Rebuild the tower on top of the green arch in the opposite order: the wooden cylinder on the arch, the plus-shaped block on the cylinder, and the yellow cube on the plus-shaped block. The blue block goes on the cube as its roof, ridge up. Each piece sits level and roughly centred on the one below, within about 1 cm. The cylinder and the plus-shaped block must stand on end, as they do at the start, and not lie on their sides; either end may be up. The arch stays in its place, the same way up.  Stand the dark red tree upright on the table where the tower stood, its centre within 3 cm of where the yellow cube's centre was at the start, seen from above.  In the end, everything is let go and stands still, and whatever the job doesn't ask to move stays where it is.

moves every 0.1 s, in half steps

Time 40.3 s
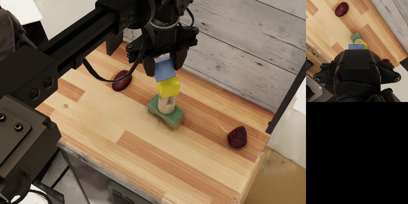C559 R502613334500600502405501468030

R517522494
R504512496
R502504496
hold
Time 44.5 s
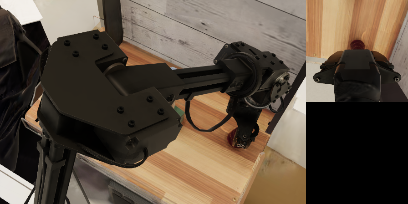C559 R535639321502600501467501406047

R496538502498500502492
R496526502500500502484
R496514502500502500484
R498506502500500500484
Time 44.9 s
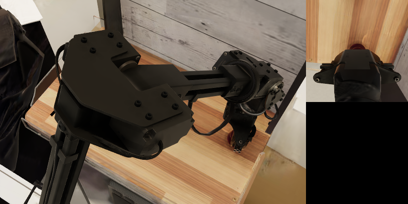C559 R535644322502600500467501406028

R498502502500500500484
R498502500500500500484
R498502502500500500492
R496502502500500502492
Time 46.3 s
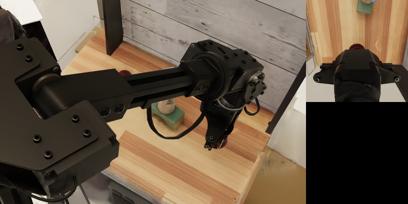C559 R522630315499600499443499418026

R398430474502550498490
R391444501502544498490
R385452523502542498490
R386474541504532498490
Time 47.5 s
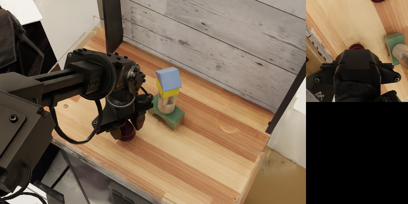C559 R487640322500600501413501450026

hold
hold
hold
R506504497
R513508495500504500490
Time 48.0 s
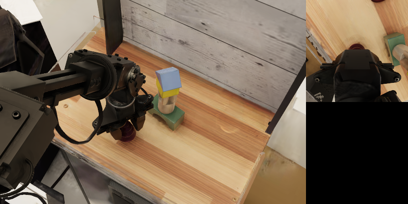C559 R487640322500600501413501450026

R509514495
R506516499
R502512498
R502506498
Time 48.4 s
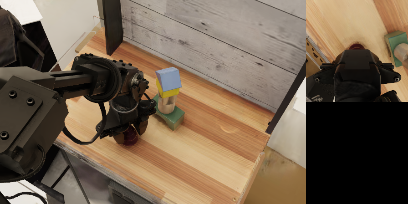C559 R488643322500600501412500452026

R500502500500498500520
R502502500500498500520
R502502498500500500513
hold
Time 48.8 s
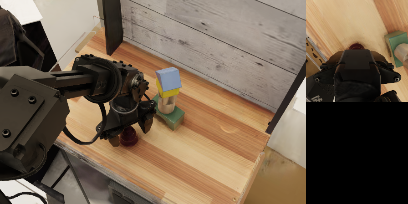C559 R488643322500600501412501452044

hold
hold
R502476504
R503452508504500498500
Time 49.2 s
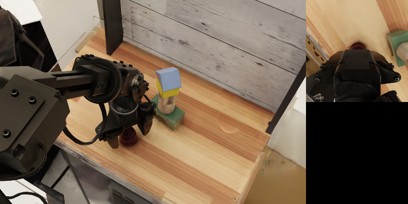C559 R488643320499600498413498452044

R503440506
R505430511506500497500
R505446509
R503462506
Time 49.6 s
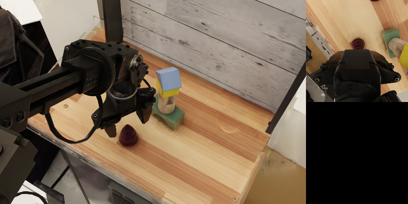C559 R488633321499600500413499451044

R504478504
R504486504
R504490504
R502492504
R502490504
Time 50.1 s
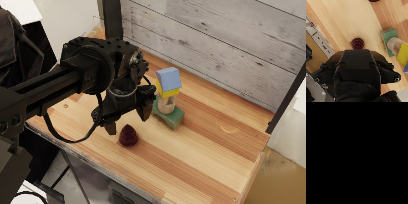C559 R488632321499600500413499452044

R502490502
R500494502
hold
hold
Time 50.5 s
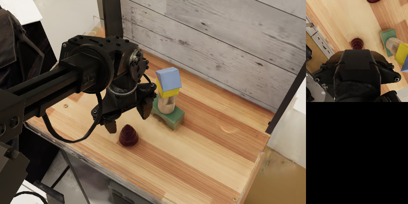C559 R488631321499600501413500451044

hold
hold
hold
hold
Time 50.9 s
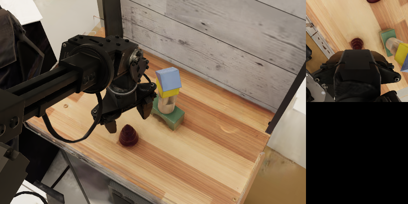C559 R488631322499600501413500451044

hold
hold
hold
hold
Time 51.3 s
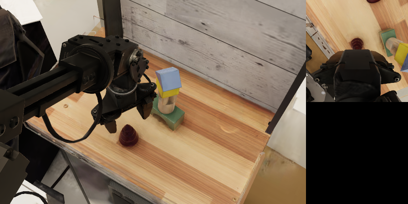C559 R488631322499600501413500451044

hold
hold
hold
hold
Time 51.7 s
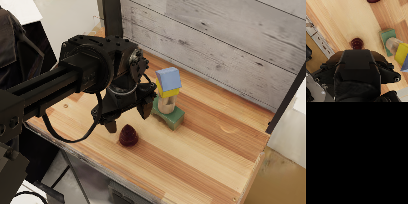C559 R488631322499600501413500451044

done
